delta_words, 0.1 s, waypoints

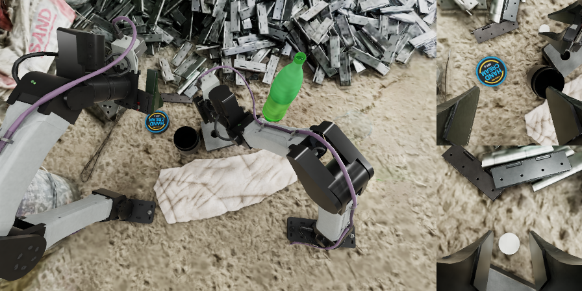R -64 673 347, -53 49 69, 80 1 60, 46. L -212 506 290, 35 76 54, 90 -10 -43, 87. Camera 718, -3 96 28, 100 3 0

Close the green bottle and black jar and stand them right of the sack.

R right 4 down 28 near 6 tipnear 1 tipright 1 open 1 L right 0 ccw 1
